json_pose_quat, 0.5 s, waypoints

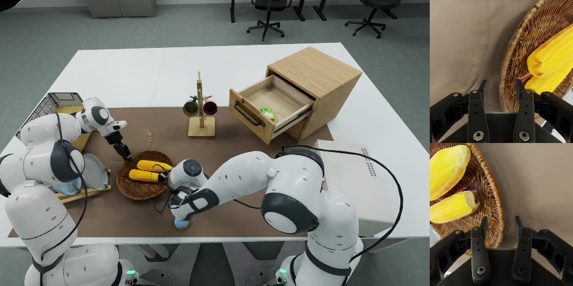R 357 193 35, 20 48 -85, -50 -70 -51, 46. L 524 417 36, -43 -34 -83, -50 -68 54, 46. Camera -103 -59 961, 62 1 -79, -1 -100 -2
{"right": {"position": [0.357, 0.193, 0.035], "rotation": [0.269, -0.921, 0.280, -0.025], "gripper": 0.046}, "left": {"position": [0.524, 0.417, 0.036], "rotation": [0.243, 0.904, -0.316, -0.154], "gripper": 0.046}}

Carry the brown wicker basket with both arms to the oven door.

{"right": {"position": [0.360, 0.197, 0.030], "rotation": [0.271, -0.920, 0.281, -0.025]}, "left": {"position": [0.516, 0.412, 0.032], "rotation": [0.239, 0.905, -0.315, -0.155]}}
